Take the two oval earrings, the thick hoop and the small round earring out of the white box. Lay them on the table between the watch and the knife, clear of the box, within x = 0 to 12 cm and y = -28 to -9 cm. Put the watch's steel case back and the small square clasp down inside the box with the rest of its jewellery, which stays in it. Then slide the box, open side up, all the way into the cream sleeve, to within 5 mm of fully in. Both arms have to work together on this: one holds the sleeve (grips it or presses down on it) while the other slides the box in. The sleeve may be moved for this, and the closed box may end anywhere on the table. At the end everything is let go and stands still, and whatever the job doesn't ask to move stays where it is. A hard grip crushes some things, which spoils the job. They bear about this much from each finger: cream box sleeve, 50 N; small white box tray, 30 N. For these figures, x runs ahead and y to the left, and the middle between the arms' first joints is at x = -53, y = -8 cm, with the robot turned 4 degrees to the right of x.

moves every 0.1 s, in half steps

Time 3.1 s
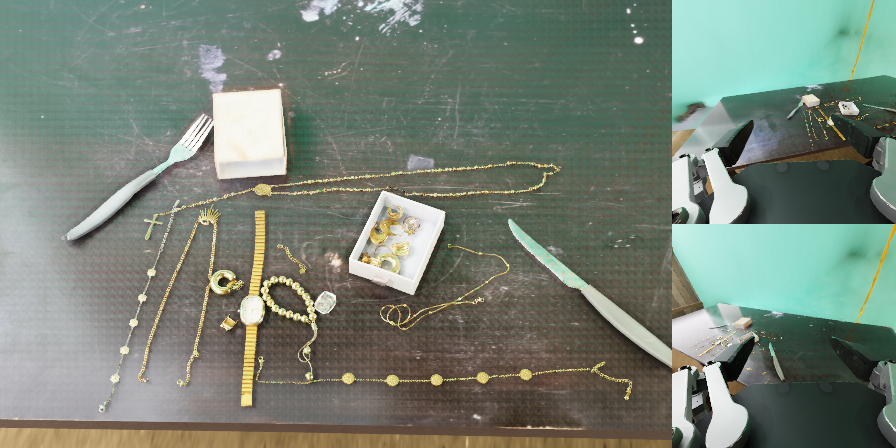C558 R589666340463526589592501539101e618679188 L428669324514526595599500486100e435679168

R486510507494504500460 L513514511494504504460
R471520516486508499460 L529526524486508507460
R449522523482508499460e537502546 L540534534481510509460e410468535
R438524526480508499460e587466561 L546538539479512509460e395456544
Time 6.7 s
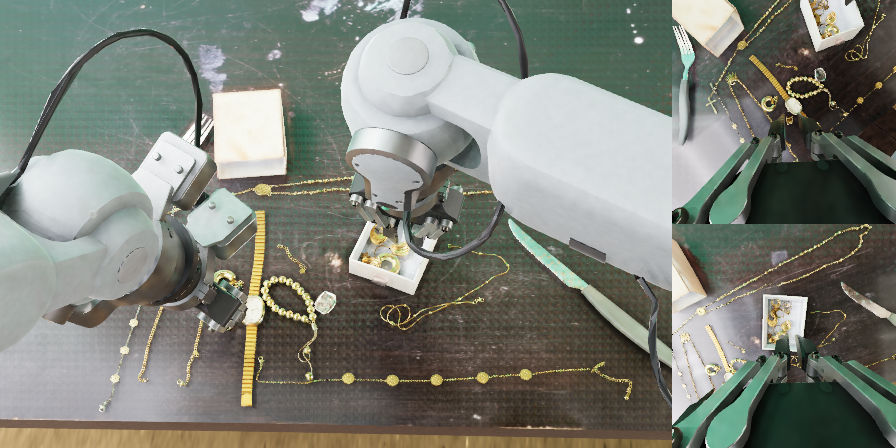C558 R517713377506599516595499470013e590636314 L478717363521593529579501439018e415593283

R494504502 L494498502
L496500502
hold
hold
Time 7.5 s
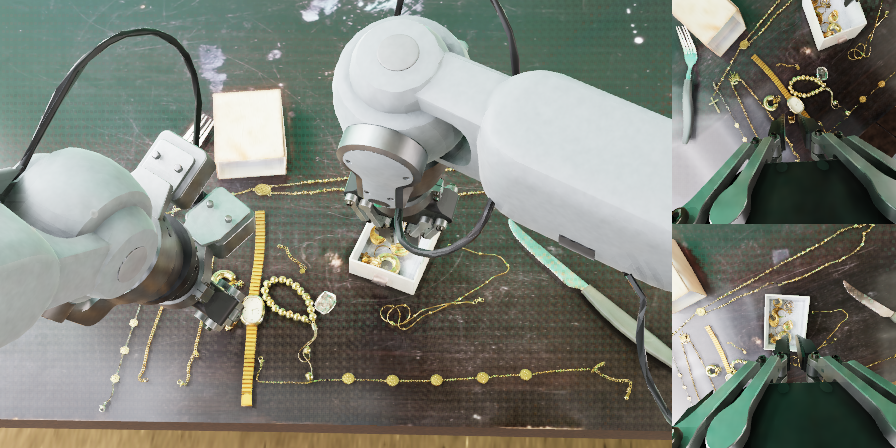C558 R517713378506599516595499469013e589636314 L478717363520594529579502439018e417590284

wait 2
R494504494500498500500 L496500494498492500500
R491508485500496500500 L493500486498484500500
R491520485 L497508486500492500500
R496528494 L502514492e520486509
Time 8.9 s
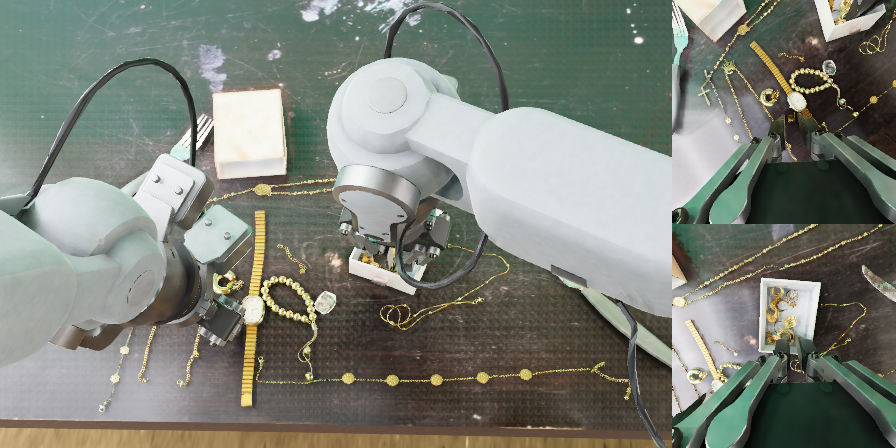C558 R516721376506599516596499471013e588639314 L477722362519593531583502444018e423587287

R498508500 L496512496
R500508498 L496512494
R500508498 L496512492
R500508498 L496512492
R500508498 L496512492
R500508498 L496512492
R500508498 L496512492
R500508498 L496512492
R500508498 L496512492
R500508498498500500493 L496512492498500502488
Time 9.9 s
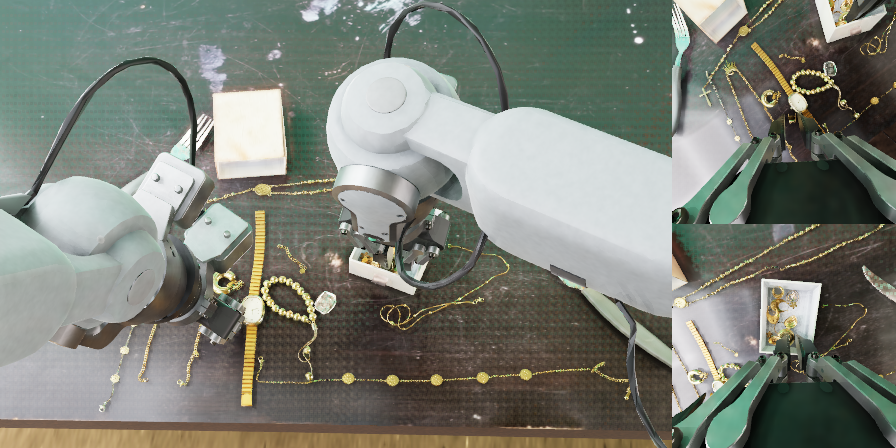C558 R516721376506599516596499471011e588639314 L477722363519593531583502444016e423587287

R500508498498500500493 L496512492498500502488
R502508498 L494512492498498502493
R502506496 L494510492
R502506496 L494510492
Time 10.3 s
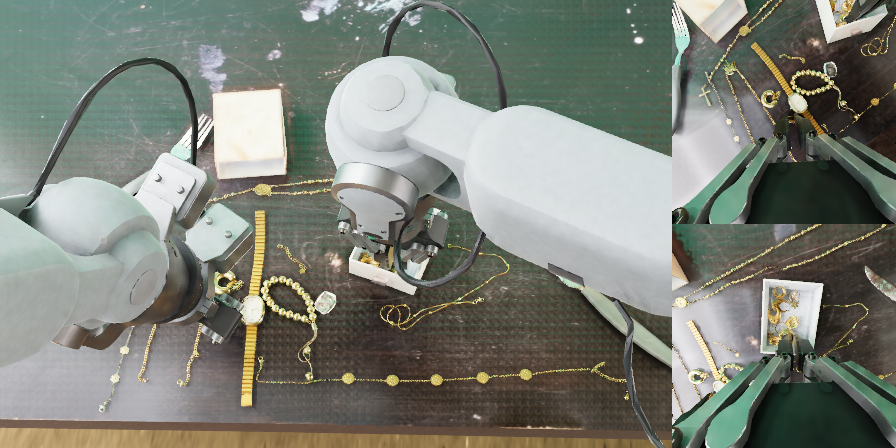C558 R515721376506599515596499471008e587639314 L477722363519593531583502445009e423587287

R502506496 L494510492
R504500498 L491500485
R506492498 L487490477
R508476500 L485470475
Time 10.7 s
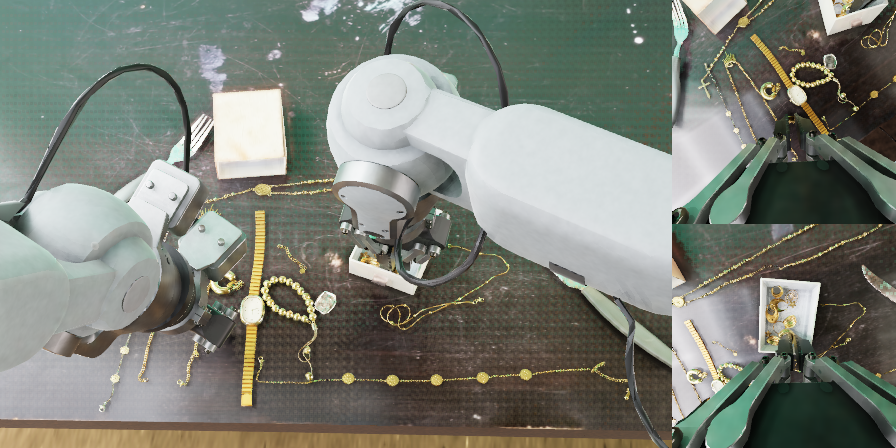C558 R516720376507599515596498471008e588639314 L476721360518594530584502445009e421586285

R508462504 L491450483
R502456504 L494444492
R500460502 L500448494
R498476502 L502470496e509472488
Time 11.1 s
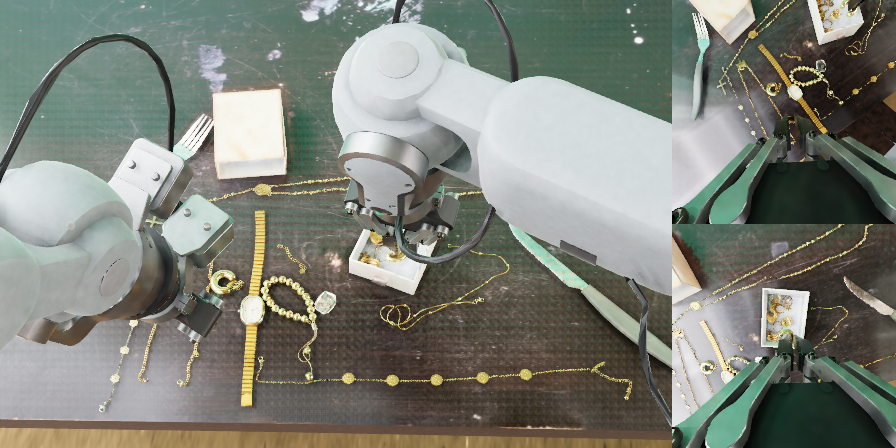C558 R517713376507599515596498471008e589636314 L474712358518594530584502445009e419580281

R500490502 L502488500e510482499
L500498498
L502496498
L504496500
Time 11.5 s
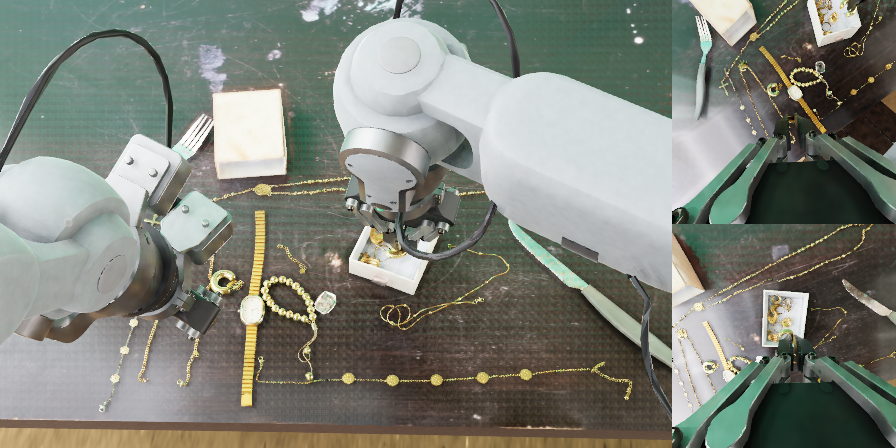C558 R517713376506599515596498471008e590635314 L474711358518594530584502445009e421578280

L504498500
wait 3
R528500500
R554500497
R570506498
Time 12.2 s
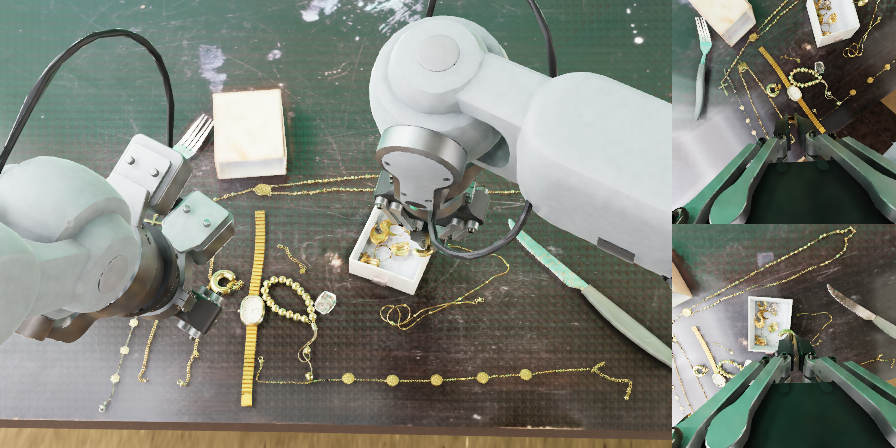C558 R525712376507599515596498471008e595635313 L474711358518594530583502445009e421578280

R566510496
R544508497
R518522499
R500538498
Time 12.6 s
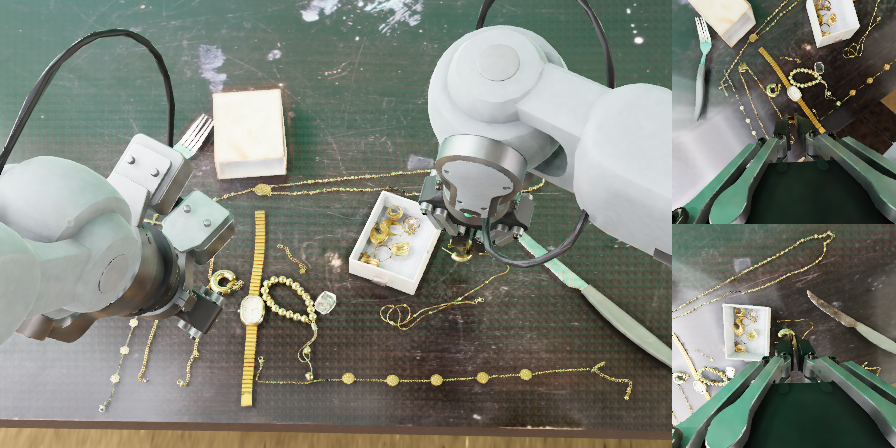C558 R532715376506599515596499471008e602636310 L474711358518594530583502445009e421578281

R504540496
R504532498
R500522500
R500518500
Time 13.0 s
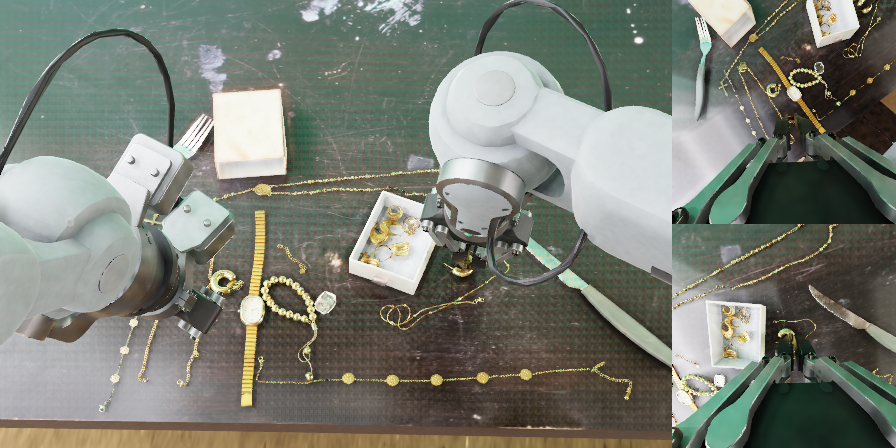C558 R533721376506599515596498471008e602638310 L474711358518594530583502445009e421578281

R498512500e500492502
R500508500e502490502
R500502502502500500507
R500502502502500500507
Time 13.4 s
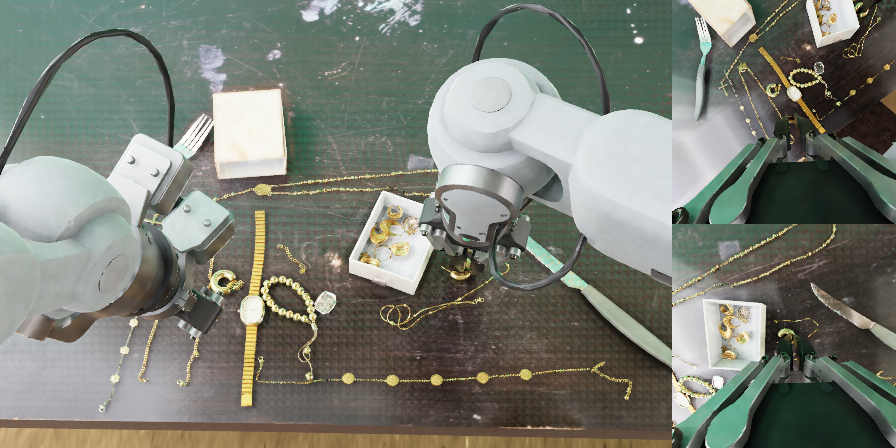C558 R533722376506599515596499471011e602637310 L474711358518594530583502445009e421578281

R500502500500500500505
hold
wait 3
R500472500
R500444500
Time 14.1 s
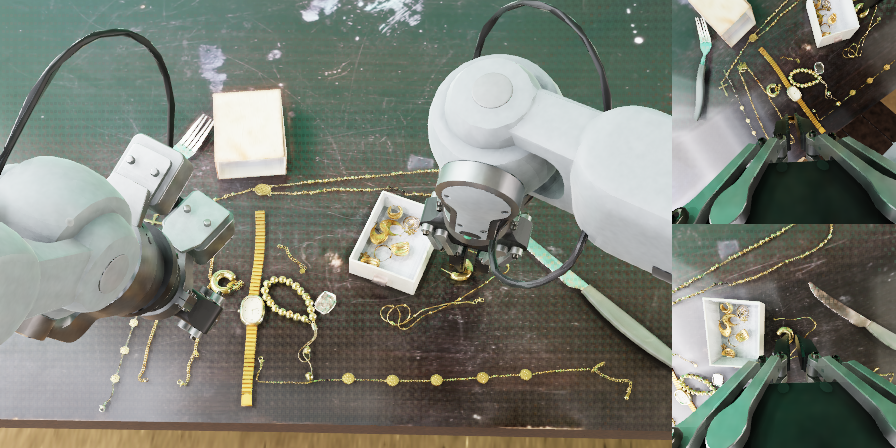C558 R533719375506599514596498471013e602637311 L474711358518594530583502445009e421578281

R468442506495504510513
R440460505489510517513
R458480506491508512509
R465490508493508510500
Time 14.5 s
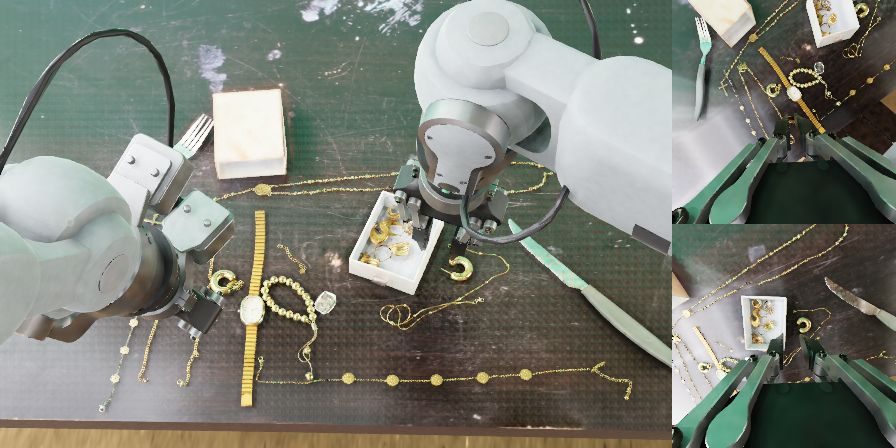C558 R525713375498600508594504466026e598635312 L474711358518594530583502445009e421578281

R460496504491508512500
R456496501491508514500e472530500
R466498504493508512500e476534499
R472500500493506510500
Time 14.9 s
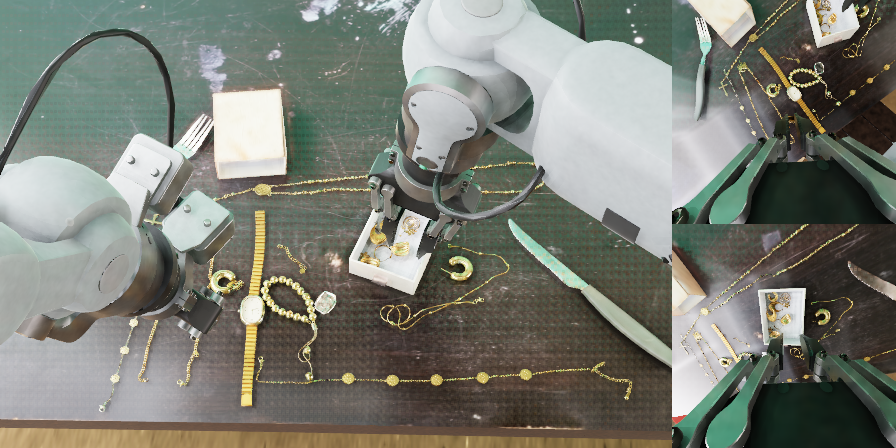C558 R517713376491600503592510461026e593639313 L474711358518594530583502445009e421578281

R482498501496504506500
R486498501496504504500
R484498501496504504500e484520499
R482498501496502506500e484522497
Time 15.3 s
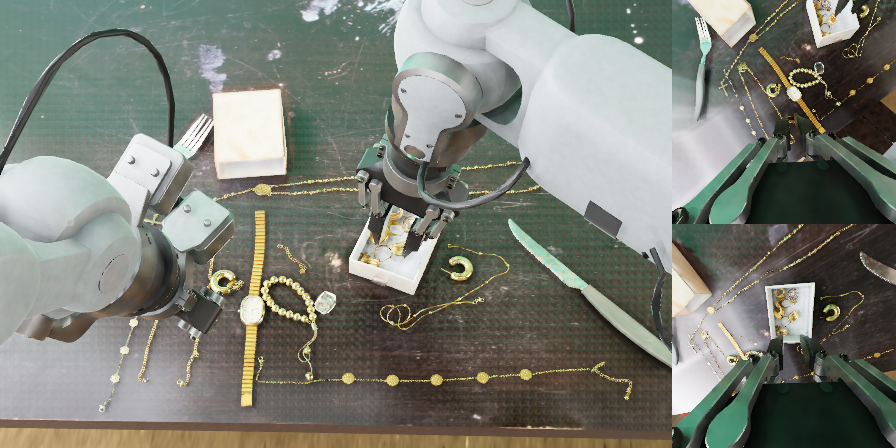C558 R514713376488599500591511459026e591641313 L474711358518594530583502445009e421578281

R482498499496502506500
R486498501498504504500
R486498501498504504500
R492498500
